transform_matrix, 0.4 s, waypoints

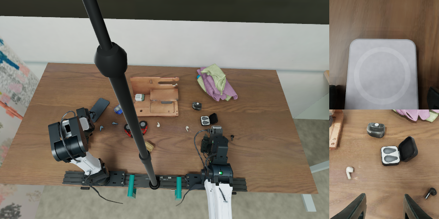R 194 -254 148, 83 -3 -56, -3 -100 1, 35. L 192 435 16, -9 57 -82, 99 15 0, 87. Camera -152 -36 1001, 49 0 -87, 3 -100 1
right matrix: 0.563 -0.026 0.826 0.194 -0.006 -1.000 -0.028 -0.254 0.826 0.011 -0.563 0.148; gripper: 0.035
left matrix: -0.125 0.988 -0.087 0.192 0.810 0.152 0.566 0.435 0.573 0.000 -0.820 0.016; gripper: 0.087

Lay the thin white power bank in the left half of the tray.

right matrix: 0.563 -0.025 0.826 0.194 -0.004 -1.000 -0.028 -0.254 0.827 0.012 -0.563 0.148; gripper: 0.034
left matrix: -0.127 0.988 -0.082 0.194 0.811 0.151 0.566 0.435 0.572 0.005 -0.820 0.016; gripper: 0.061
